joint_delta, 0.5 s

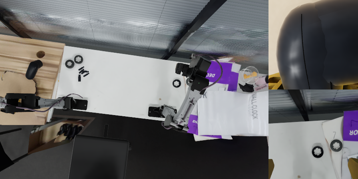R joints -17 75 94 -82 -5 -11, 268 -372 300, 47 -4 -88, -7 -100 0, 94. L joints 97 116 82 -60 0 19, -44 663 29, 0 -7 -100, 98 -21 2, 50. Camera 6 -6 1390, 10 -7 -99, 10 -99 8

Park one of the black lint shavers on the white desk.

R275409407545383389500 L487430602362501487458
